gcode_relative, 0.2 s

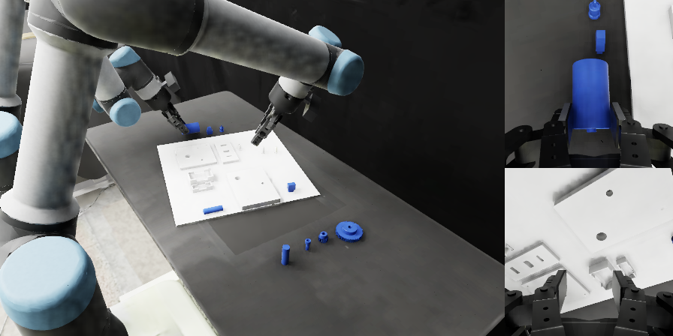R 548 -14 156, -32 38 -87, -76 -65 0, 40. L 500 337 39, 48 -16 -86, -31 -95 0, 31. Camera 19 -702 660, 49 66 -57, 81 -59 0

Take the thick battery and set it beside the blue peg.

T2 G91 G1 X0.1 Y-0.1 Z-1.8 A0.2 B0.0 C-0.1 S0.0
